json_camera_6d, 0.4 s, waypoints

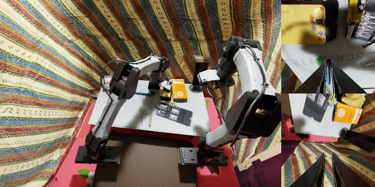R 355 -38 710, 5 47 88, -12 -87 47, 21. L 81 -5 929, -1 65 76, -20 75 -63, 15. Camera 746, 0 -64 -77
{"right": {"position": [0.355, -0.038, 0.710], "rotation": [-0.991, 0.130, -0.013, -0.121, -0.872, 0.474], "gripper": 0.021}, "left": {"position": [0.081, -0.005, 0.929], "rotation": [0.980, 0.157, -0.119, -0.196, 0.747, -0.635], "gripper": 0.015}}

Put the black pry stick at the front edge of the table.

{"right": {"position": [0.355, -0.038, 0.710], "rotation": [-0.991, 0.130, -0.015, -0.121, -0.872, 0.474], "gripper": 0.021}, "left": {"position": [0.078, -0.004, 0.929], "rotation": [0.981, 0.159, -0.109, -0.191, 0.750, -0.633], "gripper": 0.014}}
